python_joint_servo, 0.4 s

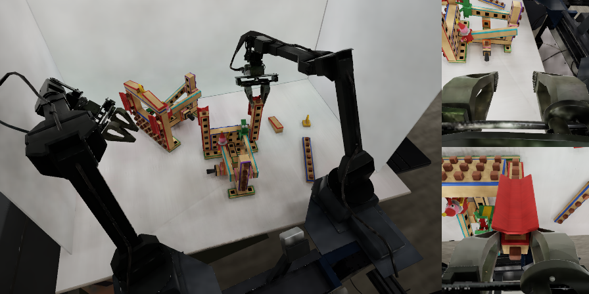R joints 5 34 -21 10 105 18, 402 -205 212, -48 12 -87, -22 -97 0, 31. L joints 13 14 2 -39 109 -67, 327 235 312, -38 -69 -62, -92 30 24, 44. Camera -220 190 828, 60 -24 -76, -38 -92 -1
right.servo_j([0.090, 0.587, -0.374, 0.176, 1.828, 0.316])
right.gripper.move(0.031)
left.servo_j([0.222, 0.252, 0.038, -0.676, 1.908, -1.166])
left.gripper.move(0.044)

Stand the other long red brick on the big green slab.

right.servo_j([0.103, 0.596, -0.371, 0.175, 1.824, 0.322])
right.gripper.move(0.000)
